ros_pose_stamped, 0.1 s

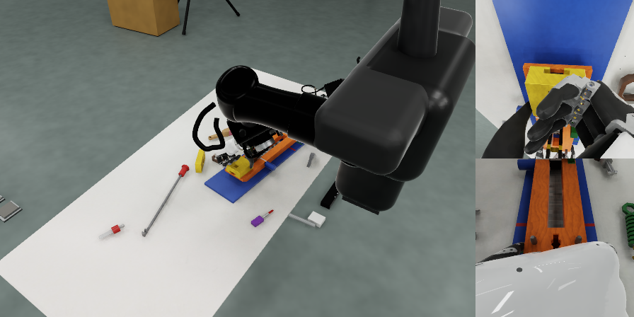R 353 -207 24, 9 76 -65, 99 -12 0, 75, tips -35 95 226, -25 186 200, -40 120 158, -60 125 150, -80 130 142. L 383 48 52, -14 -47 -87, 99 -13 -9, 57, tips 36 107 226, 29 180 206, 41 123 159, 61 128 151, 82 134 144. Camera -118 796 841, 43 -62 -65, -82 -57 0
right_pose: {position: {x: 0.3528, y: -0.2075, z: 0.0240}, orientation: {x: -0.678, y: -0.604, z: -0.313, w: 0.278}}
right_gripper: {position: 0.0750}
right_thumb: {thumb_x: -0.0351, thumb_y: 0.0951, thumb_z: 0.2259}
right_index: {index_x: -0.0255, index_y: 0.1855, index_z: 0.2005}
right_middle: {middle_x: -0.0395, middle_y: 0.1199, middle_z: 0.1585}
right_ring: {ring_x: -0.0601, ring_y: 0.1249, ring_z: 0.1500}
right_little: {little_x: -0.0802, little_y: 0.1300, little_z: 0.1421}
left_pose: {position: {x: 0.3826, y: 0.0481, z: 0.0524}, orientation: {x: 0.719, y: 0.647, z: -0.214, w: 0.134}}
left_gripper: {position: 0.0567}
left_thumb: {thumb_x: 0.0357, thumb_y: 0.1074, thumb_z: 0.2260}
left_index: {index_x: 0.0288, index_y: 0.1798, index_z: 0.2062}
left_middle: {middle_x: 0.0409, middle_y: 0.1226, middle_z: 0.1590}
left_ring: {ring_x: 0.0613, ring_y: 0.1277, ring_z: 0.1509}
left_little: {little_x: 0.0817, little_y: 0.1344, little_z: 0.1444}

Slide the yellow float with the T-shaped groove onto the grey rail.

right_pose: {position: {x: 0.3529, y: -0.2077, z: 0.0240}, orientation: {x: -0.678, y: -0.604, z: -0.313, w: 0.278}}
right_gripper: {position: 0.0295}
right_index: {index_x: -0.0258, index_y: 0.1847, index_z: 0.2008}
left_pose: {position: {x: 0.3814, y: 0.0426, z: 0.0524}, orientation: {x: 0.719, y: 0.647, z: -0.217, w: 0.135}}
left_gripper: {position: 0.0103}
left_thumb: {thumb_x: 0.0357, thumb_y: 0.1069, thumb_z: 0.2260}
left_index: {index_x: 0.0289, index_y: 0.1796, index_z: 0.2062}
